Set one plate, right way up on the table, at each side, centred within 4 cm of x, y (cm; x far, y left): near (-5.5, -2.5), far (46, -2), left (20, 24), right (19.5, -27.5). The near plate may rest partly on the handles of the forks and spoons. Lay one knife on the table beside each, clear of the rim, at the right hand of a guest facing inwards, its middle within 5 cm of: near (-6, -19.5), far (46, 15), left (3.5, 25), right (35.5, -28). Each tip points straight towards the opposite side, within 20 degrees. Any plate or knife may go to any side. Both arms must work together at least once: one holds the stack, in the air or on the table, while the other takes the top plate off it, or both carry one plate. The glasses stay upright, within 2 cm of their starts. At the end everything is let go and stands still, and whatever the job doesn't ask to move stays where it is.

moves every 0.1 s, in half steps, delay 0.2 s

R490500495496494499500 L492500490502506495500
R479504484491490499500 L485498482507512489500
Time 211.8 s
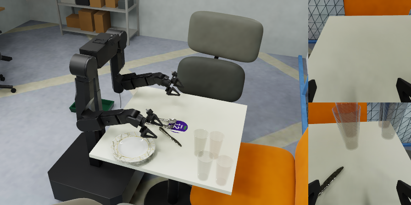C534 R510769579588538470466504406099e396779606 L548771686587539470467500406099e441779736

R454510466480482497494 L470502468514522485492
R431512450471476496494 L461504463517530481492
R411518436463470498490 L452498454520538474488
R409514435459466498493 L446492445523542469493
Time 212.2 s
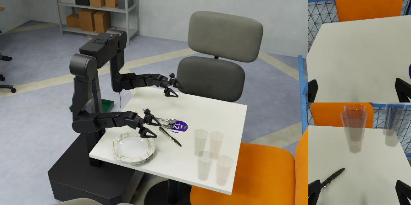C534 R505769576593529480481494402093e386774597 L543771680586532460455510411091e440778740

R407518429457464498490 L441496441525544468488
R407526429460466500494 L440496439523544469492
R407528425460468500490 L440494439523544469488
R408526427460466500493 L442494438522544467493
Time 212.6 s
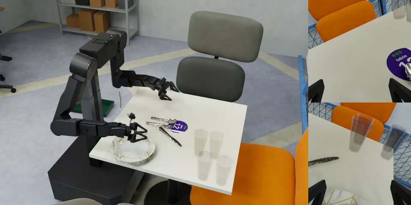C534 R488768568599517501507465407080e365759578 L533770667576521439436536432075e442775749

R409524424458466500489 L442492438522544467488
R411522423458468500494 L444490437522544467493
R412522425459468498490 L447482436520546465488
R412520427461468497494 L447482436520546465493
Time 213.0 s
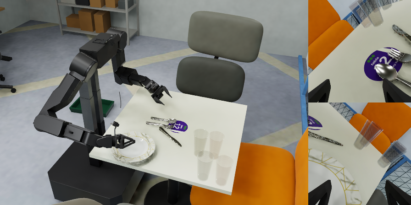C534 R471770558596515526529438427066e355740565 L520771655559518421430560462060e449772755

R414522427461468497490 L448486438522544467488
R417520428458468496494 L446486437521544465493
R433526437459468498493 L446482437520546465488
R445530447459468498500 L444484437520546467492
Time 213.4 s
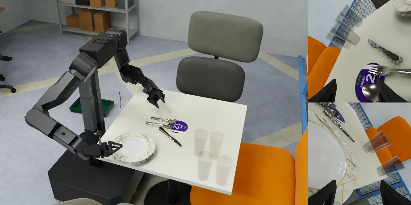C534 R454772548586517547540418458053e352728558 L510771642536520409440580494045e462769755

R464534464460466495500 L446484439519544464488
R478540474462466494500 L444484439520546465493
R494540483461464493500 L442488438520546467489
R501542485459464493500 L445486435517546464493
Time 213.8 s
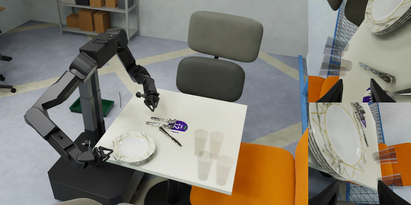C534 R445779543572529563541409495050e356725554 L498771630511531405462589525029e479765748

R505538490464468494500e546496469 L439494430516546467492
R505536490468472492500e544488469 L440508432518546468500
R497530491477478500500 L448524438519542470500
R500516487487490500500 L459536445520536472500
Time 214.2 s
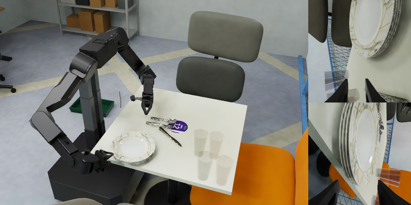C534 R446786544557543570531410530050e363727550 L486770617489543410496590543018e495759735

R497508491492496501500 L471534461517524481500
R499504492e515476482 L482526474510516488500
R499502492e513476483 L498514488504506494500
R496500489 L505510496
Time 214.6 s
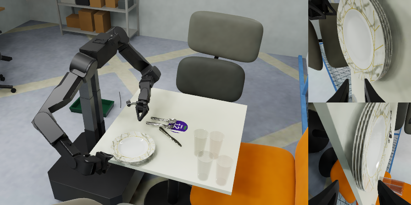C534 R446789544555546570528411536050e366726548 L478775609479553418518585550018e504754723

R502496489 L508502497
R503496490 L506502498
R502498493 L506502498
R502498493 L506502498
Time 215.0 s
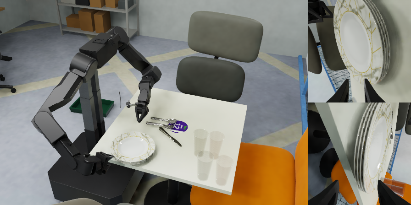C534 R446789543553547571530412536050e367724546 L478776609479554418519584551018e504753721

R501498496 L506502498
R499498496 L503500497
hold
hold
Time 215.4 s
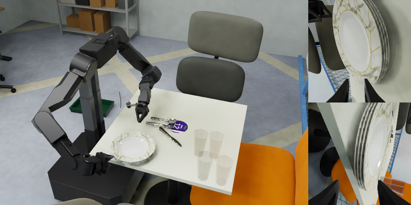C534 R446788542554547570529412537050e368723546 L479776609480554419518584551018e504753721

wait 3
R506506506 L502506499
R514510514 L503512497
R531518527 L505522496
R542524540e525520498 L502526495
R545520550e525520498 L502526495
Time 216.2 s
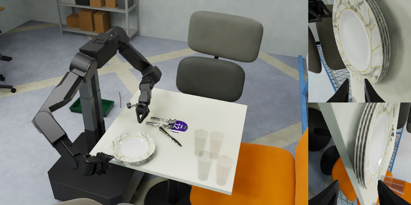C534 R448790542554549568531413538050e369724546 L480777608480554418519584550018e505753721

R533518556504494499500 L499524496
R526510548503494497500 L497518499
R524506544503494497500 L496510501
R518504532501496497495 L496506501
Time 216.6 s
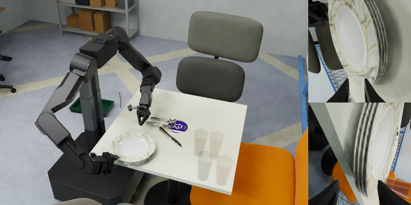C534 R454793547554549568531413538050e372726545 L481780607480554418519584551018e504753720

R513500523503496497495 L494504502
R507508519501496497485 L494504502
R507516519501496497488 L494504502
R504516518502498499462 L494504502
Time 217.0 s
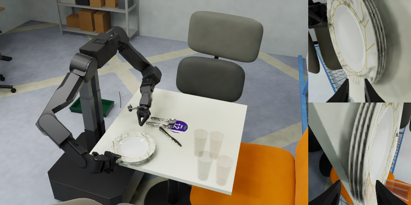C534 R455794549554549569530413538039e372727546 L481780607480554418519584551018e504753720

R505514513503500501469 L494504502
R503508509502498499483 L496504501
R504508511502498499487
R503508509502500499487e508502497
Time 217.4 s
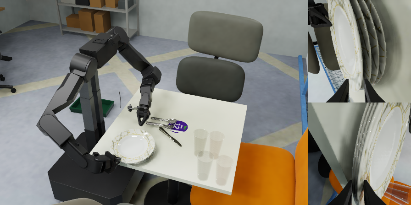C534 R456795550554548569529412538014e373728546 L481781607480554419519584551018e504753720

R504506511502500499487e506500498
R501506510
R499506509
R500504506
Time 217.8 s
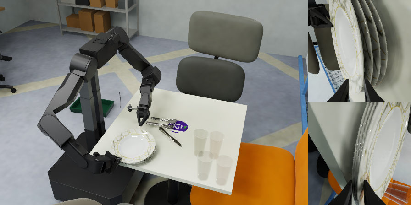C534 R456795551554547569528412537014e373729546 L481781607480554418519584551018e504753720

R499502504
R499502504
R498502505
R498502505
R498504505 L501506497
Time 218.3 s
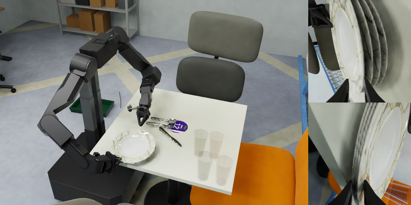C534 R457795551554547570528412537014e374729546 L481781607480554418519584551018e504753720

R499504503 L501510496503500501500
R497502503 L500516494
R497502503 L499514492503500503500
R497502503 L499510496
R499502504 L499504498
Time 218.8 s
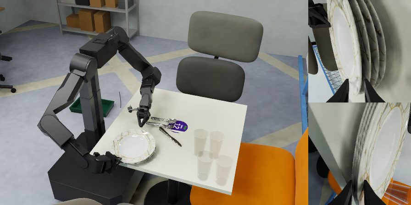C534 R457795551554547570528412538014e374729546 L481783606479555419518583552018e504754719

L494502489
L491504480
L487506471
L491510469
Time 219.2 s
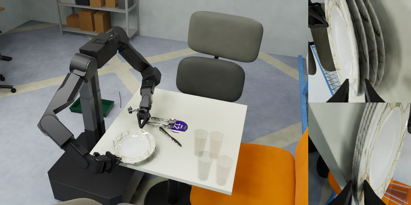C534 R457795551554547570528412538014e374729546 L481784604479556420518583553018e504754717

L494510472
L495508474
L498508488500500500481
L500510500500500500481
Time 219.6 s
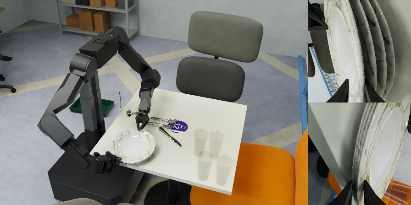C534 R457795551554547570528412538014e374729546 L479787599479556420518583553018e503755713

L499500503497502499492
L499500503497502499492
L501500502500500500493
hold
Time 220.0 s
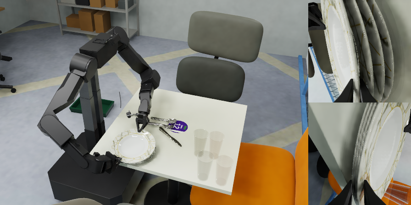C534 R457795551554547570529412538014e374729546 L479788599479556420518583553007e502755712

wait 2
R502494506500500500518
R505488509500500500518
R504490511500498500516 L508496512492500503493
R503488508 L516494522486500503493
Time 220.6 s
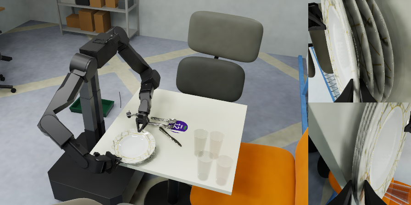C534 R457796552554548569530412537028e374729546 L479788599479556420518583553007e502755714

R502490499 L531498546478500504494
R501490497 L546498562472500506494
R501498497 L548504557478496504500
R501504497 L542506540484494502500
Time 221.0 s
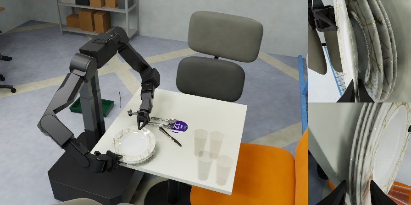C534 R457796553553547570530412537030e374729546 L482785605474540412516592537003e501756721

R503506497499500498470 L522494515489498500500
R501508496499500498470 L514492503
R502504493497502499484 L515476505492500501497
R502506495498502501488 L517476513493500505497
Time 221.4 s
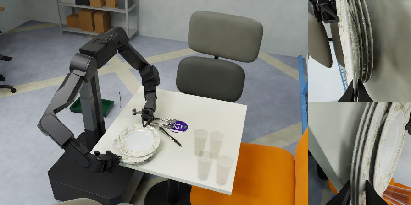C534 R457796553553547571529412537014e374729546 L486785610475532409513595530003e500756731

R502504495500502500488 L541466545489494506497
R502504495500502500488 L562458567485488505497
R502504495 L577468596489484504497
R502504495 L575476603492486501497
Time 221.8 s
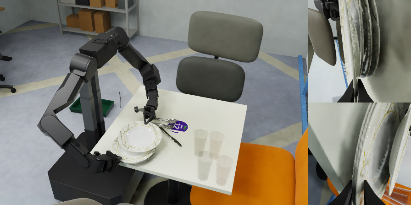C534 R457796553553547571529412537014e374729546 L493783617477528407508596527003e499754738

R502504495 L576478605491484499497
R502504495 L579478603491482499497
R501502496 L577480604493484498497
R501502496 L582486605495484498497
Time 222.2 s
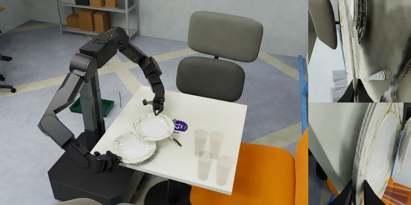C534 R457796553553547571528412537014e374729546 L508782638486524404503597524003e496748756

R501502496 L601490593496478499497
R501502496 L619494583497472499497
R501502496 L632492529499468496497
R501502496 L636490488499466496497
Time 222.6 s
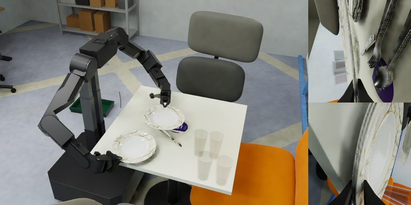C534 R457796553553547571528412537013e374729546 L524781656498522402498598522003e494743765

L637478445494468496497
R499500496 L633466425492470494497
R499500496 L632468423492470494497
R499502496 L632474430494470496497
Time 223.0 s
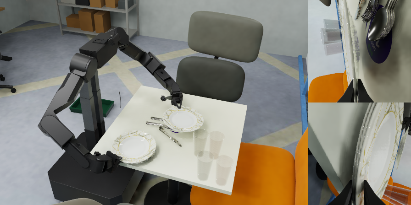C534 R457796553553547571528412537014e374729546 L548784651520525405493597524003e498745757

L635488437497474497497
L635492439496480495497
L624508447501486496497
L610524458504492499497
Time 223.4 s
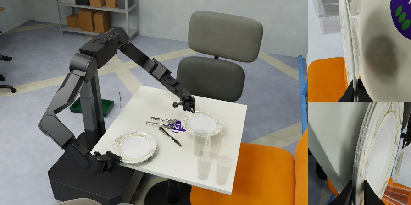C534 R457796553553547571528412537014e374729546 L570784637535522409490597520003e506747737

L572536483509494501497
L545544501514492503497
L518536508511498502497
L515524501509498501497
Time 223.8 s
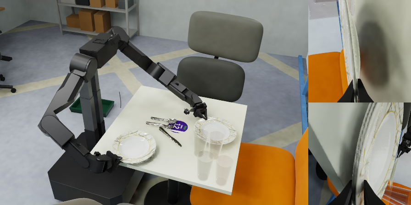C534 R457796553553547571528412537014e374729546 L583792632537527411488596525003e512744719

L511498490504500499534
L504500494504500499534
L503500501501500497526
L502496499501502497506
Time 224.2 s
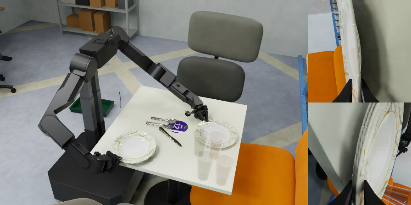C534 R457796553553547571528412537014e374729546 L584795632537531413487595528030e513743716

L504498501
L504498501
L504496501
L502492495
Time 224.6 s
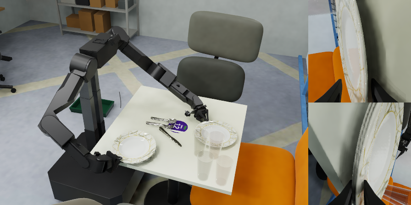C534 R457796553553547571528412537014e374729546 L585796633537532413487595529035e513743716

L500492494
L501494496
L499498496
L499498496
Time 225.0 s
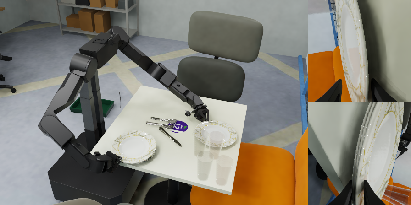C534 R457796553553547571528412537014e374729546 L585795632537532413487595529035e513743716

L499498496
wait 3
L493498511
L490496525
L478488550
L469496581
L451456558
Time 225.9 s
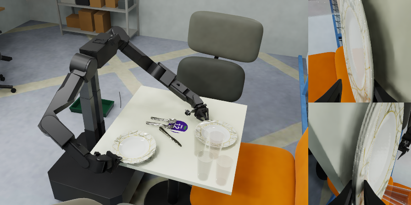C534 R457796553553547571529412537014e374730546 L584792634537531413488595529036e512743722

L440412515
L402400463494518496500
L378422444496528495500
L363466449501530497496
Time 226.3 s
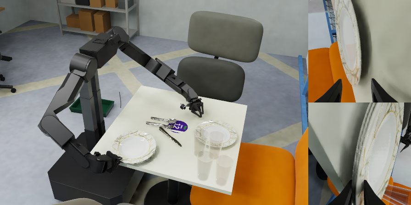C534 R457796553553547571529412537014e374730546 L574784642537535414487594532036e509744739

L357500462506530500500
L361510467509528501494
L364498464508528499500
L363490462506528500500
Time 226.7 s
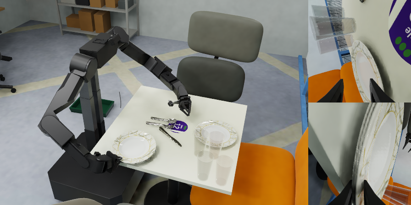C534 R457796553553547571529412537014e374730546 L549780631520538410495592538031e507744743

L361494462506528500500
L361498462509528501495
L357498457507528502495
L355488450504530501495
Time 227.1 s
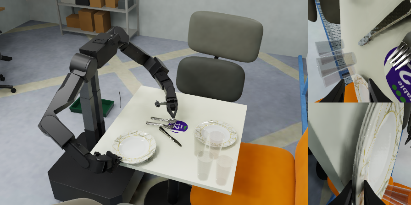C534 R457796553553547571529412537014e374730546 L525780625505545411502589546027e507745741

L355488452505530502500
L361490456504528501500
L366488457504528501500
L388500459503524501500
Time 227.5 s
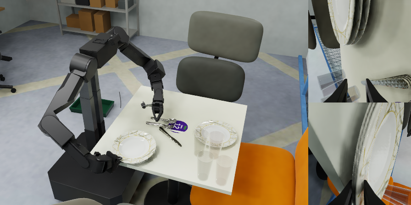C534 R457796553553547571529412537014e374730546 L499781616489551414511586550022e507748733

L414508463502518499500
L456524478503508501500
L482532485
L503530497
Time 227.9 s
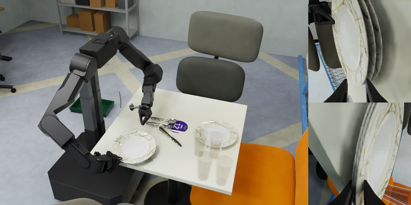C534 R457796553553547571529412537014e374730546 L481781608478552417518586549022e506751724

L504526505
L498514505
L498512505
L498512505
